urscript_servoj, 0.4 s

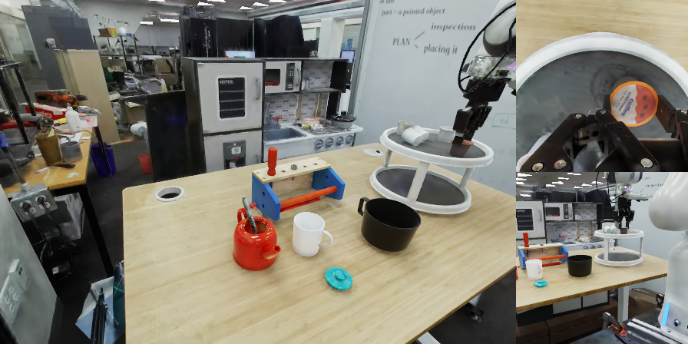R joints -15 6 -7 -114 1 121 -24, 539 -212 221, 0 0 -100, -1 100 0, 51. Camera 257 631 454, 76 -46 -46, -50 -86 2
servoj([-0.2612, 0.1107, -0.1189, -1.9964, 0.0235, 2.1180, -0.4238])
rq_move(109)

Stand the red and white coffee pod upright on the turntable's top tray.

servoj([-0.2612, 0.1137, -0.1187, -1.9963, 0.0238, 2.1186, -0.4236])
rq_move(52)
